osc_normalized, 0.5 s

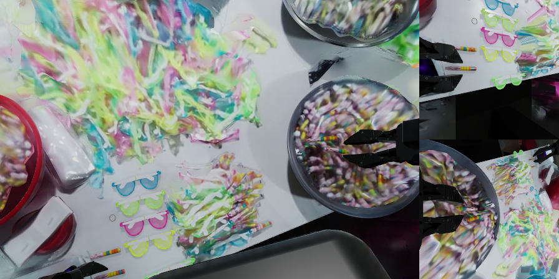R 238 -366 110, 22 56 -80, 93 -37 0, 27. L 103 288 20, 0 -44 -90, -100 0 0, 28. Camera 152 4 959, 23 -6 -97, -26 -97 0

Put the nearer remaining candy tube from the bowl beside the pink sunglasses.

[0.003, -0.001, 0.000, -0.012, -0.001, 0.000, 0.93, 0.002, 0.001, 0.001, 0.000, 0.000, 0.000, 0.48]
